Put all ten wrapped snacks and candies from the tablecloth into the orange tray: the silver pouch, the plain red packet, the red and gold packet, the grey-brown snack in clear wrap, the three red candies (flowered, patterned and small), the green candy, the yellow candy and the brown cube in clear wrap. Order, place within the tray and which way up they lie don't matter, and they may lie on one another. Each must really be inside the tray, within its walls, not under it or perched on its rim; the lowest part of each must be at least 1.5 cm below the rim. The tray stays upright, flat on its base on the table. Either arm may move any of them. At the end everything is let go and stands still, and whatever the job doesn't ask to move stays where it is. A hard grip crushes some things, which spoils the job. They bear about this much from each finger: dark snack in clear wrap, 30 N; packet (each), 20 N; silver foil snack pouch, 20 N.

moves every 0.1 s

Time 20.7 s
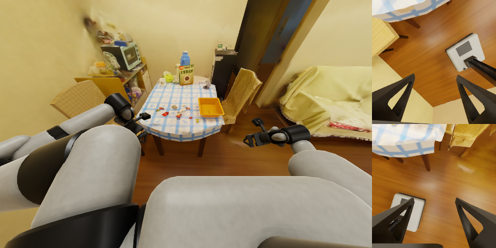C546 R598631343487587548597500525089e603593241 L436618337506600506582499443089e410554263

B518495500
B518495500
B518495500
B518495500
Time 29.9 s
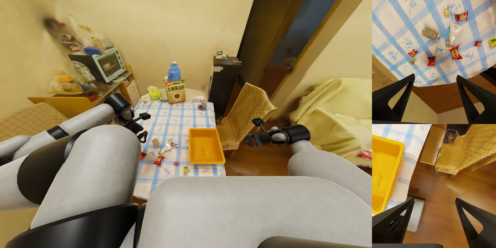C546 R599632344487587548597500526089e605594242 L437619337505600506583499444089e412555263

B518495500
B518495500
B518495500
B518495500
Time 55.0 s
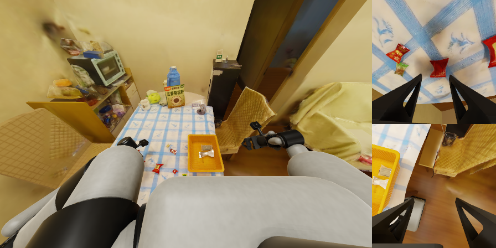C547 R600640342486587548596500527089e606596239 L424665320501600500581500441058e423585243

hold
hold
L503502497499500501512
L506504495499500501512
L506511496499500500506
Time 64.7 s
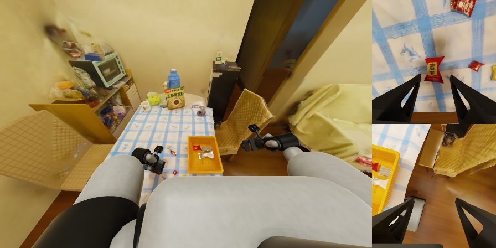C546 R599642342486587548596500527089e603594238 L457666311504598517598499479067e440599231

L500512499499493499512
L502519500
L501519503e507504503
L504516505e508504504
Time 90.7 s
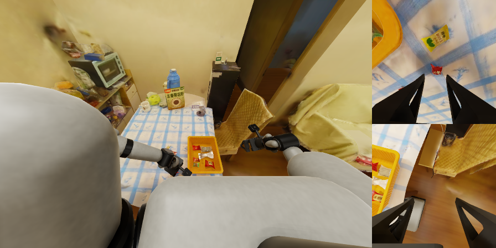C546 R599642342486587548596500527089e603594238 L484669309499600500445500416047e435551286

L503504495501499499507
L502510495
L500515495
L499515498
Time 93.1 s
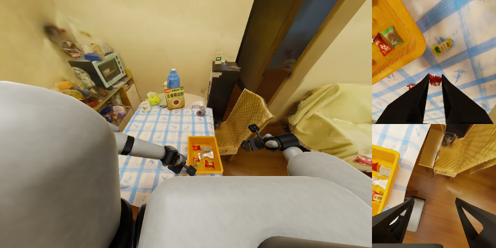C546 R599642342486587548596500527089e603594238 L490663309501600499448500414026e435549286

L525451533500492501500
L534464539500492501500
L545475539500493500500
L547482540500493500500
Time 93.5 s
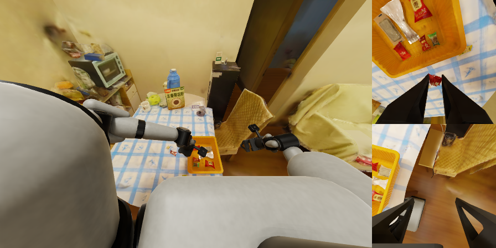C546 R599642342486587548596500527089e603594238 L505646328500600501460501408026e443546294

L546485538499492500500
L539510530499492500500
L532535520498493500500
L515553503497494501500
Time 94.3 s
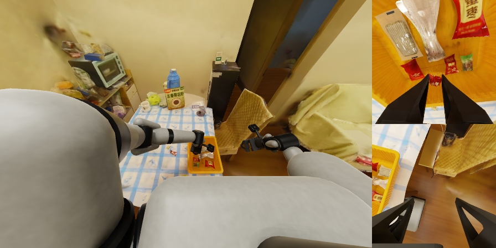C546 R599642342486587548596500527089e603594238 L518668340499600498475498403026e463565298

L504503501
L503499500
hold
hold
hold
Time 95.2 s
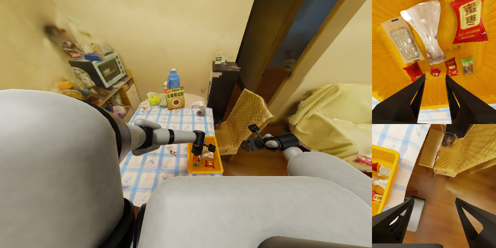C546 R599642342486587548596500527089e603594238 L521666340501600500474500404043e463565298

L496469501500501499500
L490460502499502498500
L471462504499504498500
L454467505499504497500
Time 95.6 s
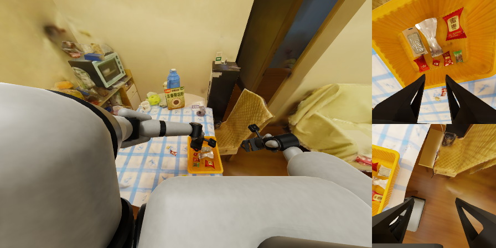C546 R599642342486587548596500527089e603594238 L518652340507600499468501405043e454556298

L437491506498504497500
L432511507498504497500
L433524504498503497500
L437527504498503496500
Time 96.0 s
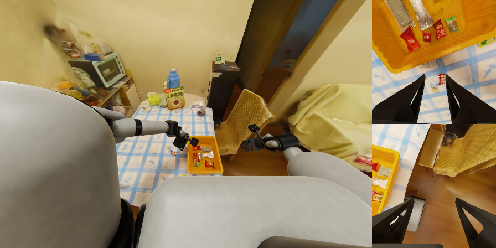C546 R599642342486587548596500527089e603594238 L494655342514599495461501408043e440551292

L448529502498503497500
L455531501498502498500
L474528499
L485523499
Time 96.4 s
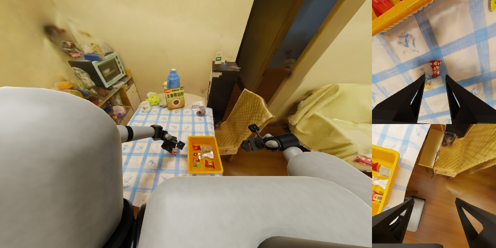C546 R599642342486587548596500527089e603594238 L477666343515599493459500409043e437555289

L499512499
L504503500
L503498501
L501498501
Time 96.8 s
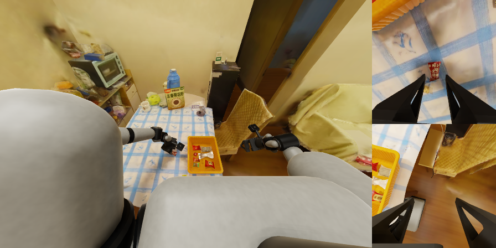C546 R599642342486587548596500527089e603594238 L477669342516598492459500409043e438557289

hold
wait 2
L501501502500500500511
L501504503500500501511
L502510501500500501506
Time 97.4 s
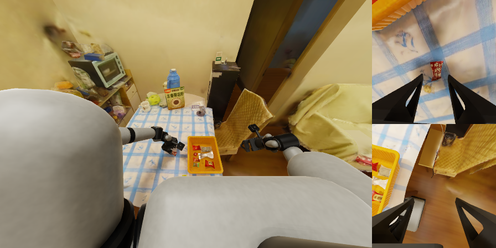C546 R599642342486587548596500527089e603594238 L477669343516599493458500409053e439558289

L503516497
L503516496
L504513497
L503506499
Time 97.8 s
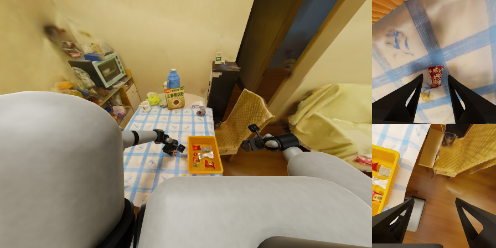C546 R599642342486587548596500527089e603594238 L478675343515599493459500409053e441562290

L502502499
hold
hold
L501500499500500499469
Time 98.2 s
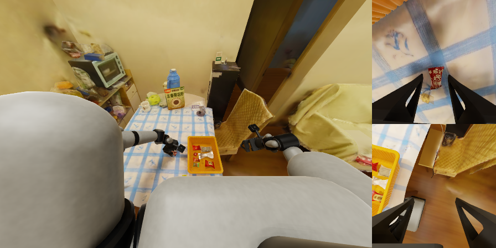C546 R599642342486587548596500527089e603594238 L478675343515599493458500409046e442562290

L501500500500500499469
L500500500500500500482
L499500500500500500495
L499500499500500500495
L499500499500500500495
L503490498500499500507
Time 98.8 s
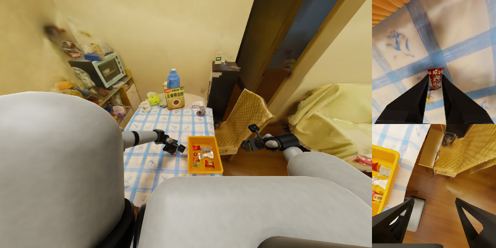C546 R599642342486587548596500527089e603594238 L479675342516598493459500409027e441561290

L506479496
L510463494500494502500
L508451496501487504500
L519450490502484505500
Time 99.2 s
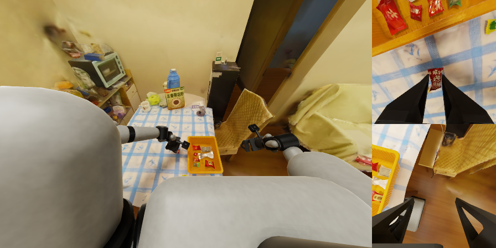C546 R599642342486587548596500527089e603594238 L485661340514599496471500404027e437554289

L528455483502483505500
L543471474501484504500
L550486471500484504500
L556493469499484504500
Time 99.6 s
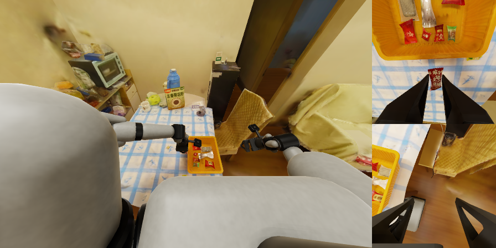C546 R599642342486587548596500527089e603594238 L497651333507600501494501400027e439552290

L561496464498485503500
L559505468499485502500
L556516469499484502500
L535534475497487502500
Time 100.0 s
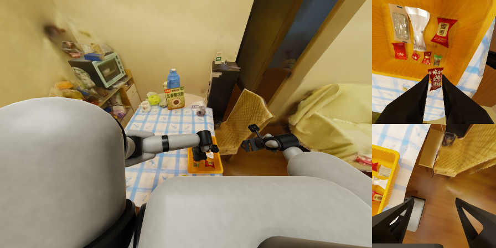C546 R599642342486587548596500527089e603594238 L519653322500600502518502402027e454572292

L518545484497490501500
L503538497499494501500
L502526498
L505510499
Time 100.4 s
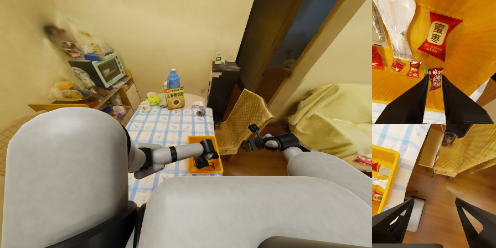C546 R599642342486587548596500527089e603594238 L523669317499600499527499404027e462583287

L504502500
L502500499
hold
hold
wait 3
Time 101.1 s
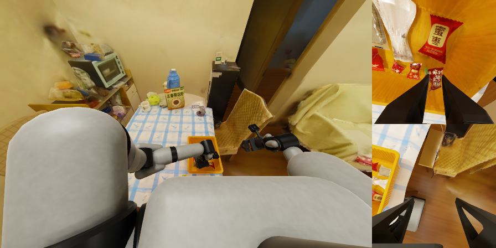C546 R599642342486587548596500527089e603594238 L523669318499600499527499404027e462583287

L501498500500500500518
L501497500500500500518
L500489500500500500510
L500481500
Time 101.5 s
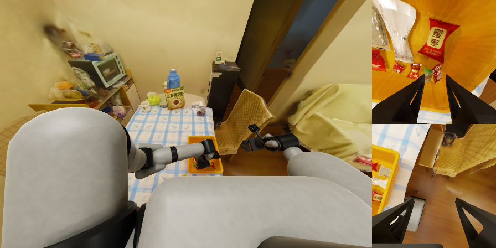C546 R599642342486587548596500527089e603594238 L525667317501600499526499403044e462583287

L493466504501494499500
L483456509501487499500
L465465522502481498500
L449479528501479498500
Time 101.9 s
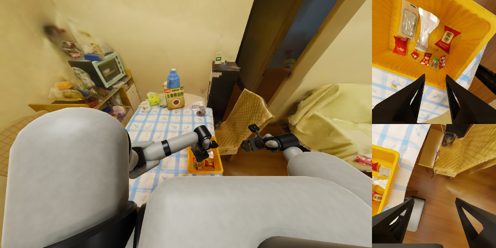C546 R599642342486587548596500527089e603594238 L518651324506600502545499410044e454582285

L436498532501477499500
L437509529501478498500
L442513528502479497500
L443511528502478497500
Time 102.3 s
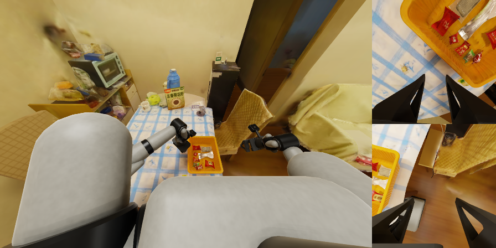C546 R599642342486587548596500527089e603594238 L495652337507599508568501427044e444583279

L444513528502478497500
L443518528501478498500e489496496
L453527523501482498500e495495501
L458530523502486500500
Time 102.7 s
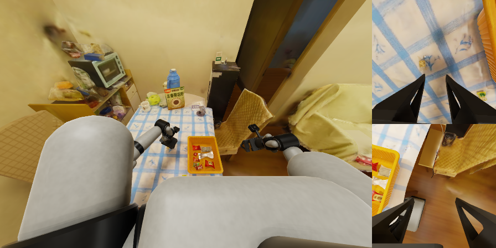C546 R599642342486587548596500527089e603594238 L475661348508599513587499451044e440583276

L474526517502493499500
L488521510
L499508507
L503499505
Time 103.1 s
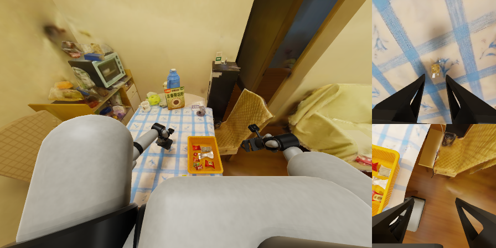C546 R599642342486587548596500527089e603594238 L466670352507599515590500457044e441583278

L502497503
L502497502
L501497501
L501498501
hold
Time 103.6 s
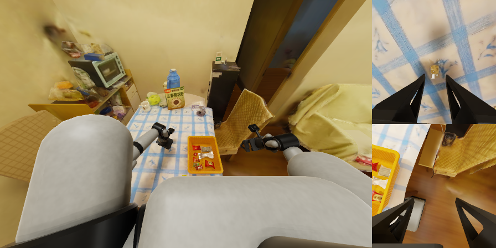C546 R599642342486587548596500527089e603594238 L466670352508599515590500457044e442583278

L500498501
hold
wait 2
L501502503499500500500
L501504505
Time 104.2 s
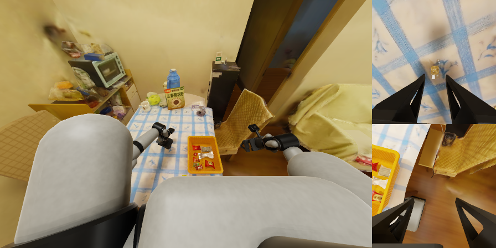C546 R599642342486587548596500527089e603594238 L466670353508599515590499457044e442583279

L501509506
L503513505
L503513502
L504510501
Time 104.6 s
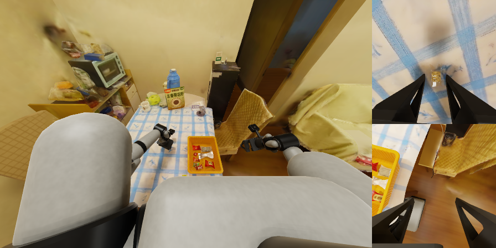C546 R599642342486587548596500527089e603594238 L466675354508599514590499457044e445583281

L503504502
L502501501
hold
hold
hold
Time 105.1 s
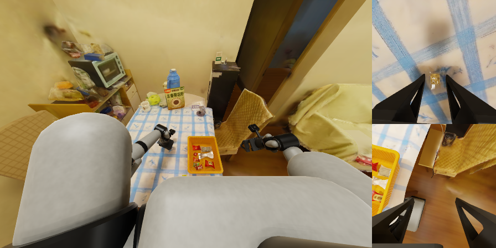C546 R599642342486587548596500527089e603594238 L467676355508599515590499457044e446583282

L500499501500499500471
L500499501500499500471
L500499501500500500484
L499500500499500501495
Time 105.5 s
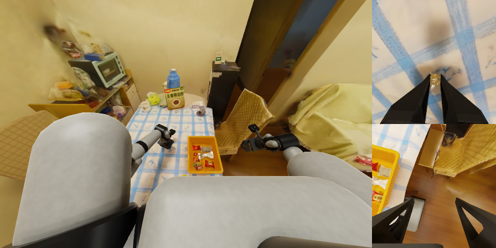C546 R599642342486587548596500527089e603594238 L467676355508599515590499457020e446583282

L498499500500499501495
L500499500500500500495
L500500499500500500505
hold
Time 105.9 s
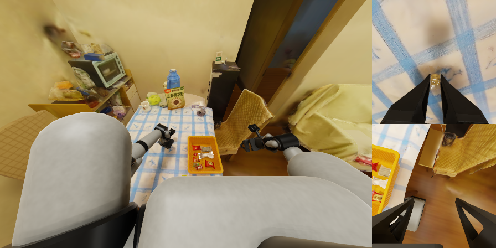C546 R599642342486587548596500527089e603594238 L467676355508599515590500457020e446583282

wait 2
L504489499500500500507
L509478499
L520466500500505500500
L527460498500509500500
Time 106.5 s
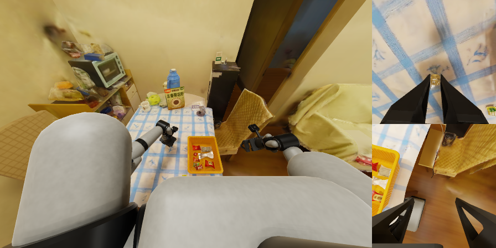C546 R599642342486587548596500527089e603594238 L474666354509599514588499453020e445582282

L540462498500512501500
L550466500501513501500
L561473500501513499500
L566477500501513499500
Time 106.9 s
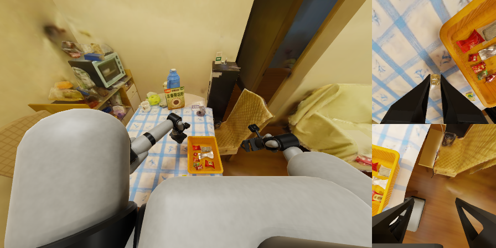C546 R599642342486587548596500527089e603594238 L494655353511599512578499438020e450580287

L566478500501513499500
L564479501501513500500e532484524
L563481500501513500500e535480524
L565481502502513499500
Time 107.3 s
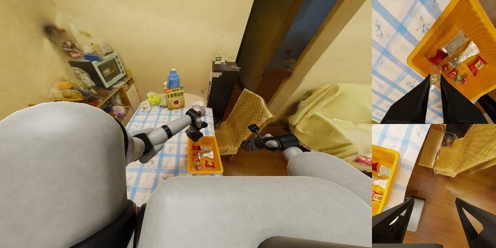C546 R599642342486587548596500527089e603594238 L516649352512599509567498426020e461576294

L561502502502514499500
L554524500501514499500
L530540499500510500500
L513546500500507500500
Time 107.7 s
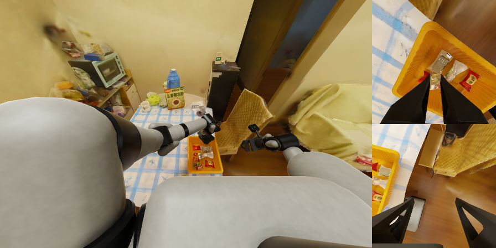C546 R599642342486587548596500527089e603594238 L536659354515599509552500415020e479571299

L504538500500504500500
L503530494
L508513496
L508502498
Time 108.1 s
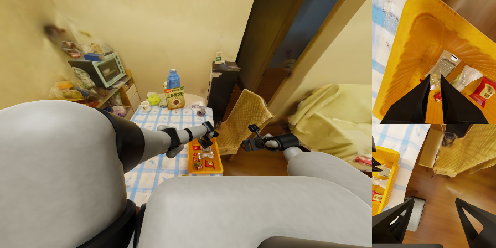C546 R599642342486587548596500527089e603594238 L536669353514599508550500413020e485572299

L504499500
L502499500
hold
hold
L501499500500500499518
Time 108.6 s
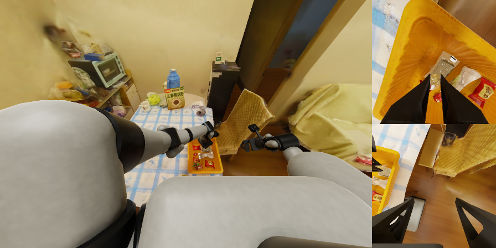C546 R599642342486587548596500527089e603594238 L536669353514599508550500413024e485572299

L501498500500500499518
L499491498500500500511
L495484496
L488473489500502500500
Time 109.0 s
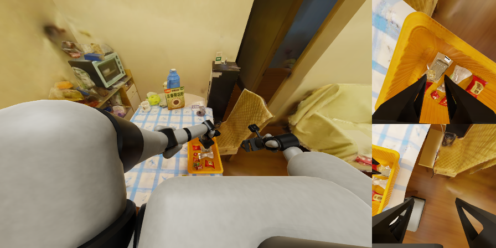C546 R599642342486587548596500527089e603594238 L538664351517598507549498413037e480572298

L481464486501505499500
L468465476502509499500
L457471466503510500500
L449488456501510500500
